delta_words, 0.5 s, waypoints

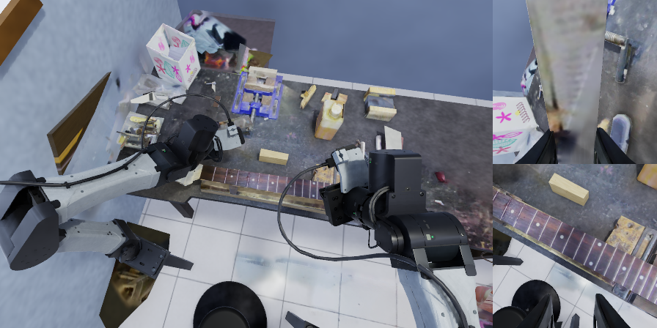R 175 541 175, -23 83 51, 94 6 32, 28. L -83 658 397, 28 57 77, 29 72 -63, 27. Camera 804, 0 92 40, 100 0 0

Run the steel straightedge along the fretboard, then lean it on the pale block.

R left 59 down 10 away 29 tipaway 1 ccw 13 tipleft 2 close 1 L left 6 up 35 near 22 tipaway 14 cw 8 tipleft 8 close 27
